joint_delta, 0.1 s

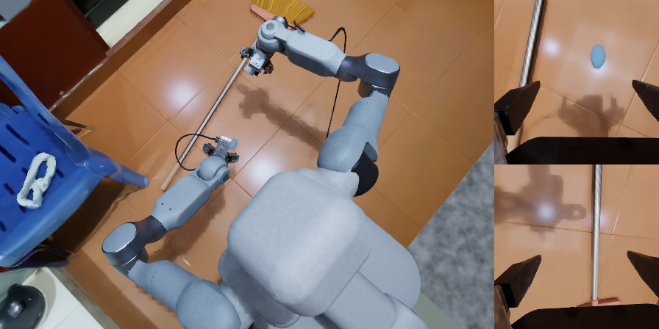R joints -38 29 -5 81 -27 2 -64, 484 -466 216, 24 1 -97, 95 18 24, 100. L joints 4 -73 79 -93 -74 38 -30, 364 -132 146, 28 -36 -89, -92 -37 -14, 101. Camera 97 23 1435, 11 -13 -99, -76 -65 0

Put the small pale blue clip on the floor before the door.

done
